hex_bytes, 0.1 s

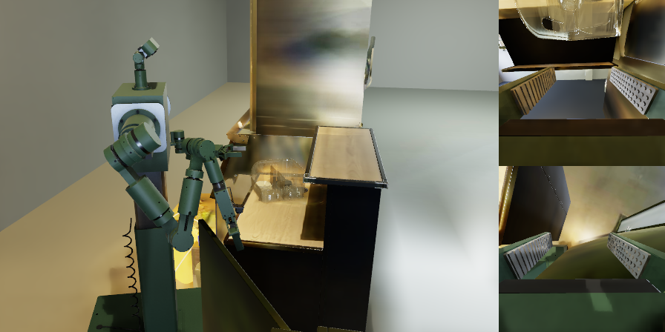R -34 735 1272, 28 96 2, 14 -2 -99, 85. L -28 693 2116, 97 -6 -22, 21 -3 98, 84. Camera 900, 0 34 94, 100 0 0

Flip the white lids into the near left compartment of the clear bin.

done
